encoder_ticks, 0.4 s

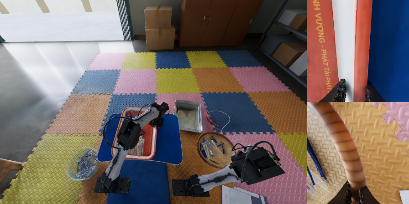R joints -73 121 77 -49 -25 -34, 176 -556 -8, 39 16 -91, -57 -73 -37, 9. L joints -35 136 115 -69 -5 -33, 385 -22 30, 5 7 -100, -5 -100 -7, 22. Camera -51 -34 862, 63 4 -77, 3 -100 -2
1221,3424,2926,1496,1766,1667,9,1648,3593,3354,1265,1990,1676,22

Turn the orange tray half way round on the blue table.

1304,3298,3029,1191,1767,1592,0,1737,3671,3516,1174,2051,1410,0
